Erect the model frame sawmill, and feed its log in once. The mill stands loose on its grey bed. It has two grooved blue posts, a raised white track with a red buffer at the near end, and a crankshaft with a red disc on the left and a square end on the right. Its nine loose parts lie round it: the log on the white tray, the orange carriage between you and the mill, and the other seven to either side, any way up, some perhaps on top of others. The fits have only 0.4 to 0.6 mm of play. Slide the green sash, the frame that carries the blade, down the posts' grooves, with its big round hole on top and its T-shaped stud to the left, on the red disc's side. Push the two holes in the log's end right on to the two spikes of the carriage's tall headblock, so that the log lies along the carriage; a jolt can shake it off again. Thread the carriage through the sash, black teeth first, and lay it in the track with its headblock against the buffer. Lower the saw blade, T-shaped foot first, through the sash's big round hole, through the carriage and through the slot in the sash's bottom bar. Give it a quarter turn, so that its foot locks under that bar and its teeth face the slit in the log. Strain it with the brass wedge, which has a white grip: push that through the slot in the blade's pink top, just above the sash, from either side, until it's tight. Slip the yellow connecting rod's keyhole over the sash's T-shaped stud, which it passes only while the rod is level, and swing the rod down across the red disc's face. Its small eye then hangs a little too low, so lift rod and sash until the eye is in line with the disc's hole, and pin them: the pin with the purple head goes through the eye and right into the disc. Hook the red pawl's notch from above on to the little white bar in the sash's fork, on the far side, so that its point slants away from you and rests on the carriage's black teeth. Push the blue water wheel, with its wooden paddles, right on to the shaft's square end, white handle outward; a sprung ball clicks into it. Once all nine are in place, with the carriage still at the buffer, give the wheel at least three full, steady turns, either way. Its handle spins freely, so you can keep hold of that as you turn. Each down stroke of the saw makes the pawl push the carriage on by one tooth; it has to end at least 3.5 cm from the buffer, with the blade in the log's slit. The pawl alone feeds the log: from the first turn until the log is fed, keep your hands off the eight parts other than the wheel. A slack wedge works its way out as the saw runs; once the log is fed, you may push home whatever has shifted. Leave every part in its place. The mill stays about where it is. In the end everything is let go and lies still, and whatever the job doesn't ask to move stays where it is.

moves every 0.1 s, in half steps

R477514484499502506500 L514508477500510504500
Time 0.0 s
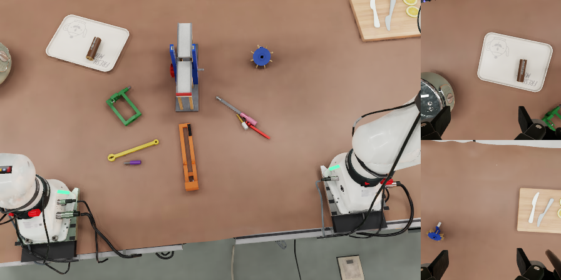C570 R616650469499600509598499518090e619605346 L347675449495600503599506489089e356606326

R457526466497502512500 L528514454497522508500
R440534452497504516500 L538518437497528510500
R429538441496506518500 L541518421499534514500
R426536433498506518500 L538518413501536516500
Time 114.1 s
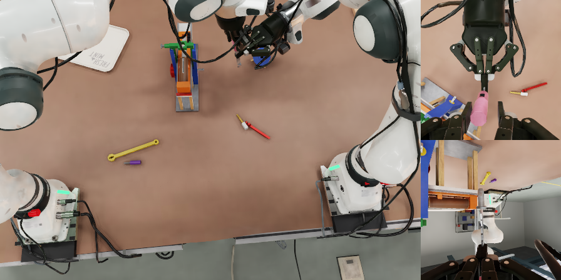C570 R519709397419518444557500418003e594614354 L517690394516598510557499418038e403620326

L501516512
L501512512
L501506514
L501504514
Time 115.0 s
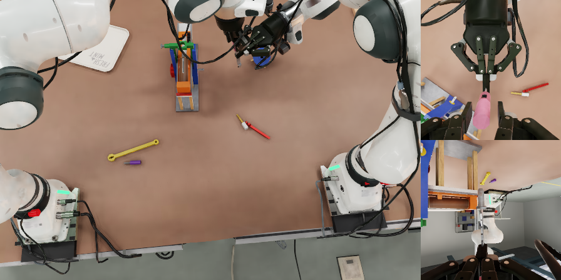C570 R519709397419518444557500418003e594614354 L516692395516598510558499418038e403621327

L503502506
L503500506
L501498506
L502496504
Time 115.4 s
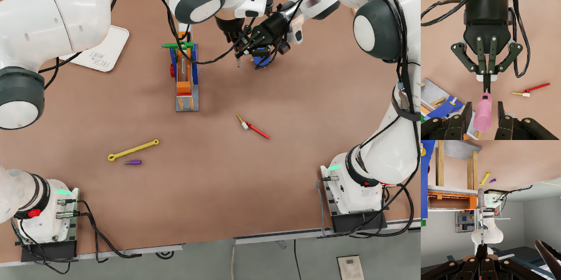C570 R519709397419518444557500418003e594614354 L516693396515598511557500418038e403621327

L504496504
L504498502
hold
hold
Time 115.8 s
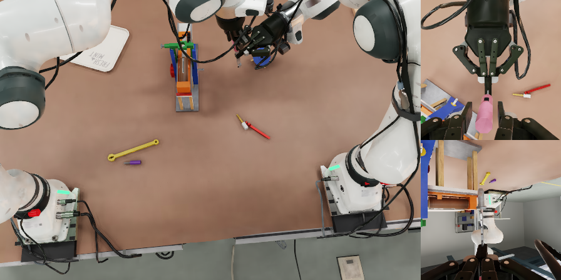C570 R519709397419518444557500418003e594614354 L517692396516598511557500418038e403621327

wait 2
L498498496
L498498496
L498498498
hold
L496500498
L496500498
hold
L496500500502500502462
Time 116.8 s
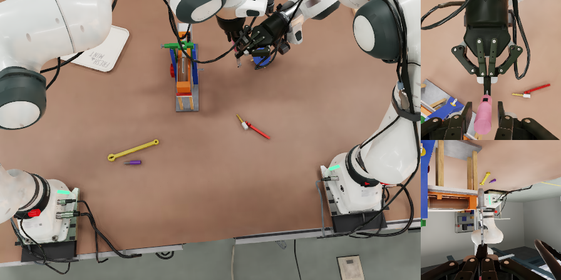C570 R519709397419518444557500418003e594614354 L517692396515598511557500418038e404621327

L498500500502500500462
L498498500500500500464
L498498500500500500481
L498498500500500500481
L498498500500500500481
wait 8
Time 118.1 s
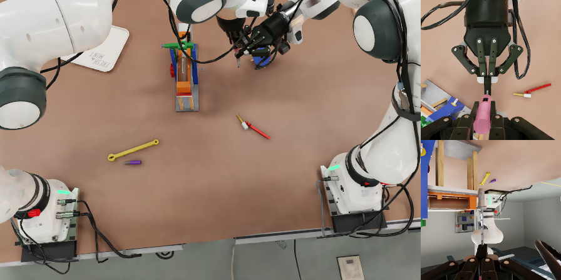C570 R519709397419518444557500418003e594614354 L517692396515598512557501418019e404621327

R500500500500500500516
R500500500500500500516
R500500500500500500516
hold
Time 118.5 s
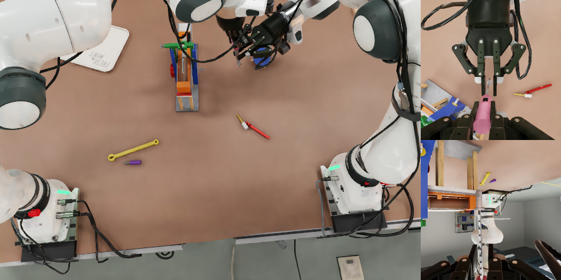C570 R519709397419518444557500418018e594614354 L517692397515598512557501418019e403621327

L500502496
L503504494
L503504494
L502504496
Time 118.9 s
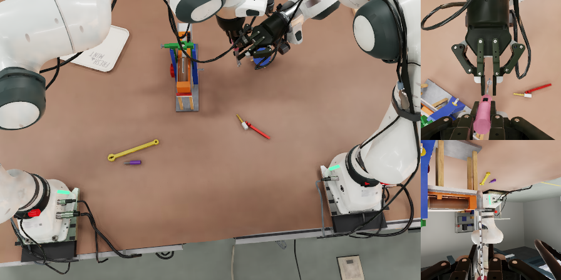C570 R519709397419518444557500418018e594614354 L517692396515598512557501418019e403621327

L500504498
hold
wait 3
R517498512 L481488514498494502490
R534494523 L459470530496490504490
